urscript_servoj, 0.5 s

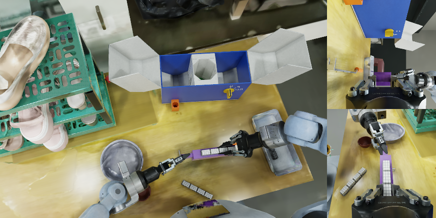R joints -131 -3 60 121 39 -3 -33, 250 -161 149, 6 68 -73, 99 -13 -4, 20. L joints 58 -40 25 -99 -106 24 28, 265 -42 124, 22 -97 -9, 3 -9 100, 30. Camera 170 71 1178, 26 -7 -96, -26 -97 0
servoj([-2.2793, -0.0599, 1.0432, 2.1199, 0.6759, -0.0608, -0.5694]) # right
rq_move(206) # right
servoj([1.0201, -0.7045, 0.4445, -1.7364, -1.8484, 0.4155, 0.4972]) # left
rq_move(181) # left

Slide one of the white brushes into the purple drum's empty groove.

servoj([-2.2772, -0.0593, 1.0459, 2.1287, 0.6799, -0.0653, -0.5710]) # right
rq_move(140) # right
servoj([1.0194, -0.7055, 0.4458, -1.7354, -1.8480, 0.4163, 0.5010]) # left
rq_move(255) # left
